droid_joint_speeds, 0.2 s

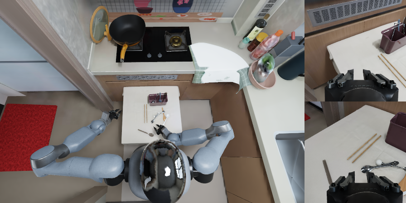R joints -14 49 -87 108 65 0 43, 310 -11 100, 51 45 -73, 66 -75 0, 27. L joints 8 -7 67 -108 -71 3 -4, 437 300 215, 62 -35 -71, -49 -87 0, 23. Camera 64 31 1416, 35 -2 -94, -3 -100 1

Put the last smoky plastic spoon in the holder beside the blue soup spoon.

[0.13, 0.13, -0.16, 0.01, 0.03, -0.45, -0.24, 0.73, 0.00, 0.00, 0.00, 0.00, 0.00, 0.00, 0.00, 0.77]
